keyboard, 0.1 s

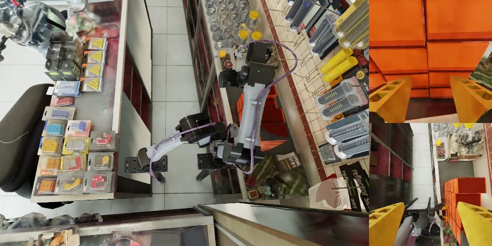R 225 681 442, -3 88 48, 100 1 5, 93. L 343 972 301, 100 9 3, 3 1 -100, 65. Camera 994, 2 94 35, 100 -3 0

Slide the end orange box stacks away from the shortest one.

L> d5 f1 s1 l1 x1
